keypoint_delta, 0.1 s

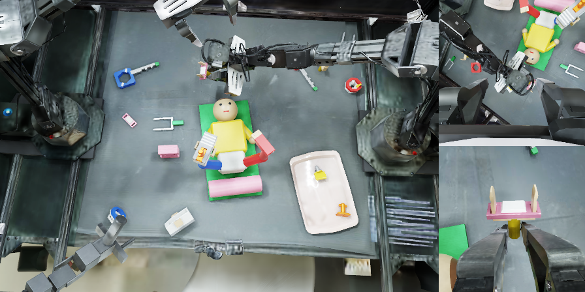R -16 816 445, -73 66 18, 10 -16 98, 11. L -2 553 398, 34 94 -5, -85 28 -46, 70. Camera 909, 1 96 28, 100 -1 0

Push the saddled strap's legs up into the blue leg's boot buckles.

R490501497508506473500513452 L508516467480503514502502485
